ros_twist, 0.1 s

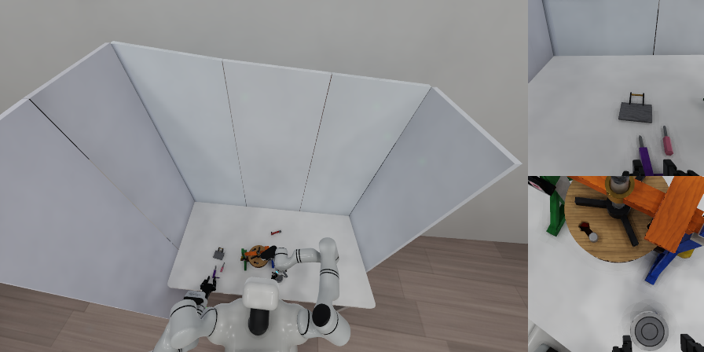R 241 -99 74, 0 0 -100, 55 -84 0, 62. L 225 297 41, 86 -8 -51, -9 -100 -1, 28. Camera -51 -41 1334, 63 2 -77, 2 -100 -2

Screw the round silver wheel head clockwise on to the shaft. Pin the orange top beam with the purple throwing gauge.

right_twist: {linear: {x: 0.000, y: 0.000, z: 0.000}, angular: {x: 0.00, y: 0.00, z: 0.00}}
right_gripper: {position: 0.062}
left_twist: {linear: {x: 0.003, y: -0.002, z: -0.007}, angular: {x: -0.02, y: 0.00, z: 0.03}}
left_gripper: {position: 0.028}
